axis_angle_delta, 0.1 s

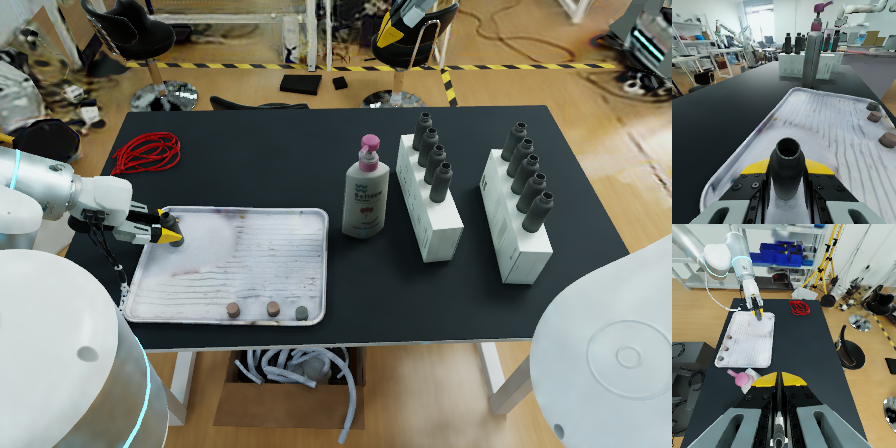R 816 -55 391, 0 58 -82, 100 1 1, 0. L 683 353 57, 28 -71 -64, -93 -37 1, 33. Camera 125 32 757, 63 -1 -78, -1 -100 1

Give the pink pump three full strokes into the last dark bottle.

right position: -2.8 0.2 -2.3; rotation: 0.60 0.58 -0.55 0.3
left position: -0.4 -6.1 3.5; rotation: -0.18 -0.47 -0.86 0.6; gripper: 1.4
